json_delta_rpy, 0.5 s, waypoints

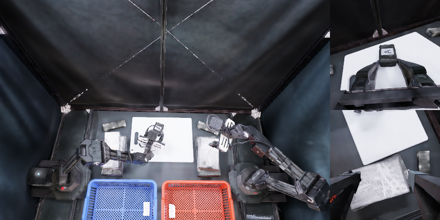R 170 -251 238, 18 44 -88, 93 -38 0, 60. L 269 27 22, 84 -30 -45, -33 -94 -1, 53. Camera -211 -1 1255, 46 -2 -89, 1 -100 3

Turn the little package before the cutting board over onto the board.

{"right": {"position": {"x": -0.6, "y": -0.2, "z": 0.1}, "rotation": {"roll": -0.1, "pitch": 0.3, "yaw": -0.2}}, "left": {"position": {"x": -6.0, "y": 1.9, "z": 0.0}, "rotation": {"roll": 3.3, "pitch": 9.1, "yaw": -0.2}, "grip": 1.00}}
